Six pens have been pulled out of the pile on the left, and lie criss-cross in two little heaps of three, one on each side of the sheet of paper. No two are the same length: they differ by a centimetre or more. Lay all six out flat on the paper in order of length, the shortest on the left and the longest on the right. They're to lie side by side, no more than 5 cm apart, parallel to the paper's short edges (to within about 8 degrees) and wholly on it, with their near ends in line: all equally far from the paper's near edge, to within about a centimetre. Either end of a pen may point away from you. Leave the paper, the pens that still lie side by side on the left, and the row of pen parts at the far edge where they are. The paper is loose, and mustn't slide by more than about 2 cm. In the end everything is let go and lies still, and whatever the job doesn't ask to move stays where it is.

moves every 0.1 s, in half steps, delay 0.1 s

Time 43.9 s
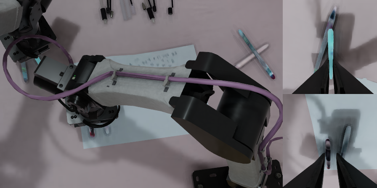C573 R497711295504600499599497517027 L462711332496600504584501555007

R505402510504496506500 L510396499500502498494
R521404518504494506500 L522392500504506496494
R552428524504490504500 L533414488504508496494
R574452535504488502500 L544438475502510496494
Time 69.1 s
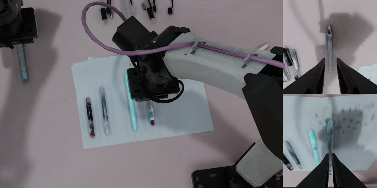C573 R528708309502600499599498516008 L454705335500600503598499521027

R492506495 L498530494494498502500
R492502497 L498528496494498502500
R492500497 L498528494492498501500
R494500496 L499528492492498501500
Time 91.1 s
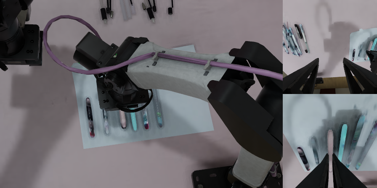C573 R512710304502600499599498517008 L460679314499600499600501504058

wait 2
R494500496
R491500491502502502494
R491502489
R494504494
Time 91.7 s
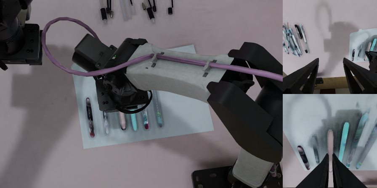C573 R512710303502600499598498518007 L460679315500600499600500504058

R498506500502506502494
R500510502502506502494
R500512502502506500494
R500512500500506500494
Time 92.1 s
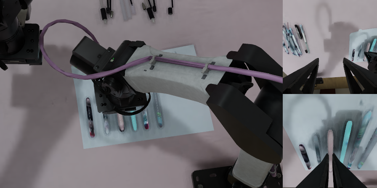C573 R511710302502600499598498518007 L460679315500600500600500504058

R502512500
R502508500
R500506502
R500506502
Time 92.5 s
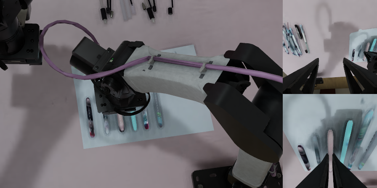C573 R511710302502600499598498517007 L460679315500600500600500504058

R500506502
R500506502
R500506502
R502506500
R502504500
R504504498
hold
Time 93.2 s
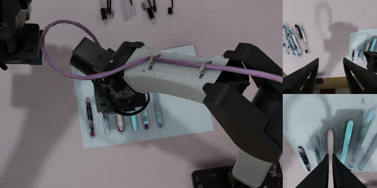C573 R511711302502600499599499516007 L460679315500600500600500504058

hold
hold
R502502500500500500521
R502500500500500500521
R502500500500500500516
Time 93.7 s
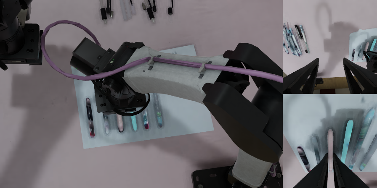C573 R511711302502600499599499516019 L460679315500600500600500504058

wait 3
R500480500
R500458500
R500428502
R496400504
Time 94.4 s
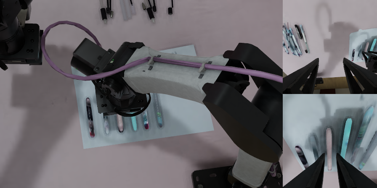C573 R512710301503600498599497516027 L460679315500600500600500504058

R507388509504502504500
R530392506
R564420505500504498508
R586440508498504498508
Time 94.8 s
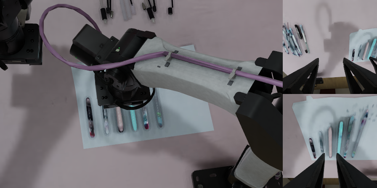C573 R512697303501600500599499514028 L460679315500600500600500504058

R592456509
R596464505498498498506
R592466505500496498506
R592466507500496500500
